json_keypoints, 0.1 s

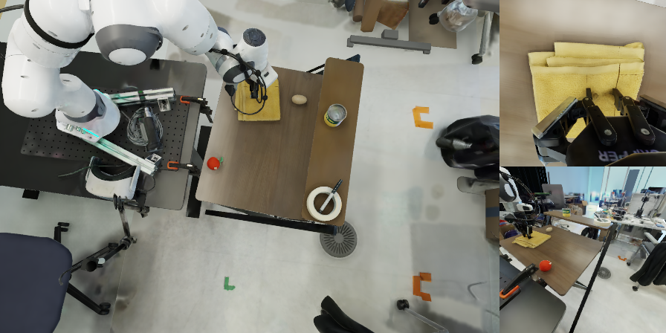R 527 249 29, 0 0 -100, -18 98 0, 38. Camera 601 -310 1119, -4 22 -98, 99 16 0
{"arm": {"points": [527.0, 249.2, 149.1, 532.8, 221.0, 29.1, 522.2, 277.5, 29.1]}}

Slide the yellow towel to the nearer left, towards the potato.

{"arm": {"points": [527.3, 260.5, 155.2, 530.8, 238.5, 35.2, 522.5, 282.4, 35.2]}}
